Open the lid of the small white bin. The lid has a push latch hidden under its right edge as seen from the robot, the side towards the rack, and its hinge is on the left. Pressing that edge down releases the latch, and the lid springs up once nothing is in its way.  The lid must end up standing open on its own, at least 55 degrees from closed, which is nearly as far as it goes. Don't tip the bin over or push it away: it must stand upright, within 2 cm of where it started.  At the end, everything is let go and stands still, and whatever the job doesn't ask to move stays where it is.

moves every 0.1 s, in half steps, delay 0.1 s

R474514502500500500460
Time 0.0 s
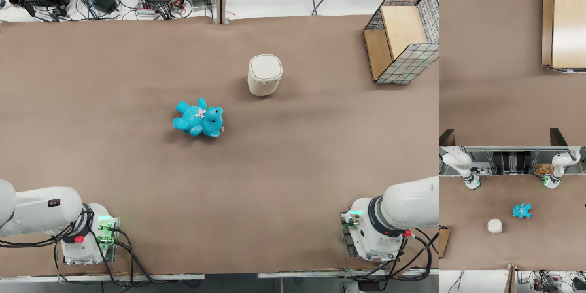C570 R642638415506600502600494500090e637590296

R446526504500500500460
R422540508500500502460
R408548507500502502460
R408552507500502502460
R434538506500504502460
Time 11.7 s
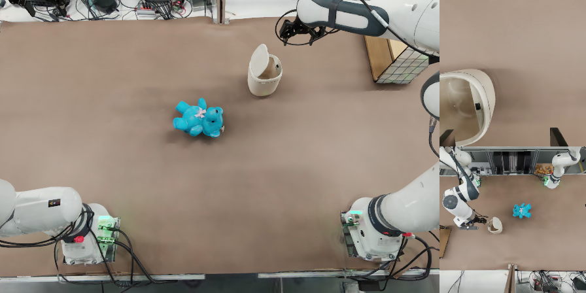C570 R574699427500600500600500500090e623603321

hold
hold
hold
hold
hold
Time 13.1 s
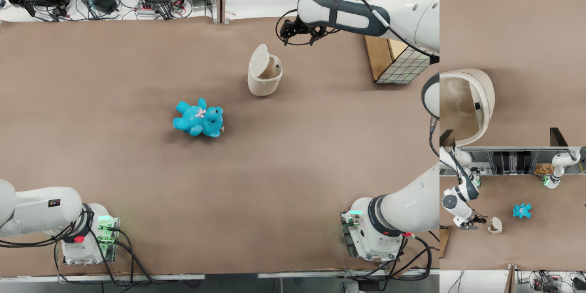C570 R574699427500600500600500500090e623603320

done
